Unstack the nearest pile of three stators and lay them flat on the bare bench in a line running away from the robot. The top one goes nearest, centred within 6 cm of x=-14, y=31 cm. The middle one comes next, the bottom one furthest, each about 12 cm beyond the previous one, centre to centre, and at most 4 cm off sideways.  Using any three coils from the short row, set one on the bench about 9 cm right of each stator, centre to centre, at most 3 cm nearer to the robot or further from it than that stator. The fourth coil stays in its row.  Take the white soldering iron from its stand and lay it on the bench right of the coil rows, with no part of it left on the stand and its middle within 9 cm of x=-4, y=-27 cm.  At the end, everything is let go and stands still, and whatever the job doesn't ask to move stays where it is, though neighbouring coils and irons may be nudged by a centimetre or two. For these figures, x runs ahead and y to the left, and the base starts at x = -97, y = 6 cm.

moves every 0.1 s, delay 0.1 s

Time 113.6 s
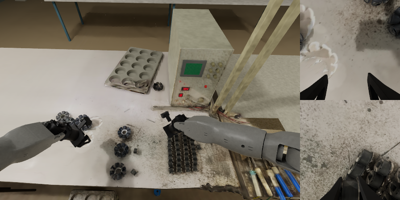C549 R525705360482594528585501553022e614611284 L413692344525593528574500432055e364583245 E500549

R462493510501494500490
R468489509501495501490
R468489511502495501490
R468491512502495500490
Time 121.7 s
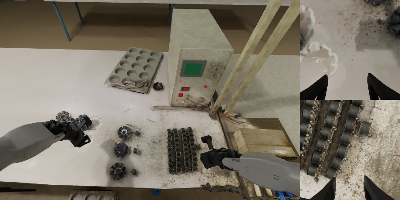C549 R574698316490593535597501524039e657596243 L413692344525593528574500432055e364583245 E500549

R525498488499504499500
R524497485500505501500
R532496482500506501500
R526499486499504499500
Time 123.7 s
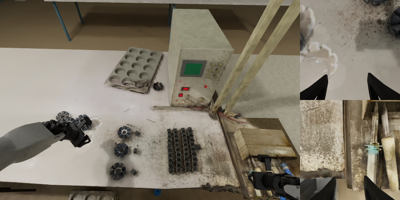C549 R624694292503593537600501491039e672566215 L413692344525593528574500432055e364583245 E500549

R514499491
R510503496
R507507498500501500500
R507508497
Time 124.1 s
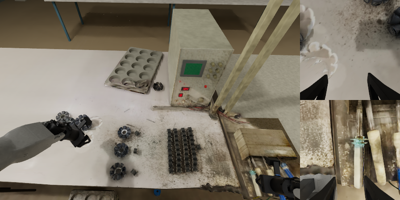C549 R631695290504593537599500488039e673564213 L413692344525593528574500432055e364583245 E500549

R504507497500501501500
R504506498
R505506498500501500500
R504506497
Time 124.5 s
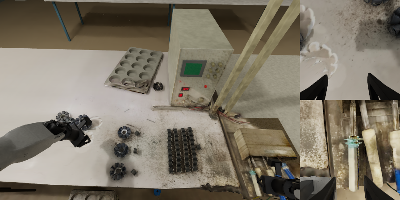C549 R633697290504593537599500487039e672564213 L413692344525593528574500432055e364583245 E500549

R503506497499501500500
R502504498
R500501498
R498500498
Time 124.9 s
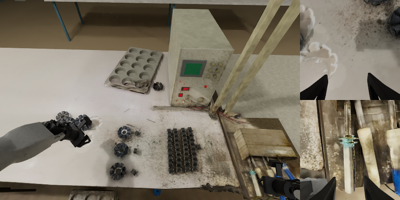C549 R634699290505593537599500486039e672565213 L413692344525593528574500432055e364583245 E500549

R498500498
R498500498
R498500498
R498500499
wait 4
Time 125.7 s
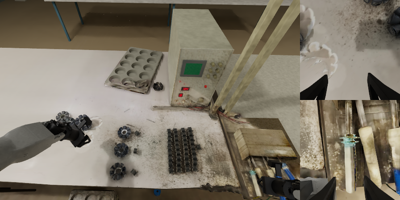C549 R634699290505593536599500486039e672566214 L413692344525593528574500432055e364583245 E500549

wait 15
R501508502
R501518504501498500500
R499523505
R497521504500498500500
R498512505
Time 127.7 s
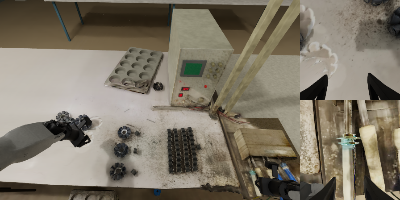C549 R634708291504593537599501488039e671571216 L413692344525593528574500432055e364583245 E500549

R499509506
R500508505
R502508504
R499504503
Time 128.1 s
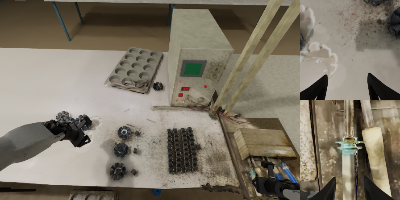C549 R634712293504593537599500488039e670575218 L413692344525593528574500432055e364583245 E500549

R500503503
R501504503
R501505503
R499505503
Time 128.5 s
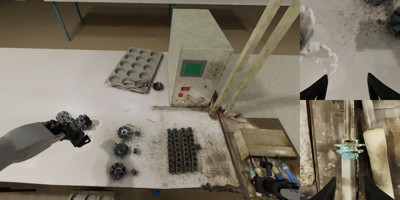C549 R634714293504593537599500488039e670577219 L413692344525593528574500432055e364583245 E500549

R499504503
R500502502500499500461
R500499501501499500461
R500498501501500500477
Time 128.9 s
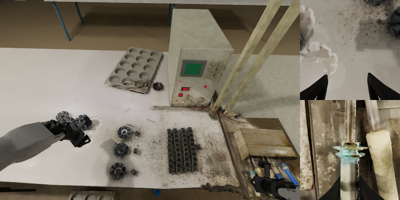C549 R634715294504593537599501489023e669578219 L413692344525593528574500432055e364583245 E500549

R500498500500500500477
R500498500500500500478
R501498500
R500498500
R500498500
R501498500
R501498500
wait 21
R498490489
R497480478
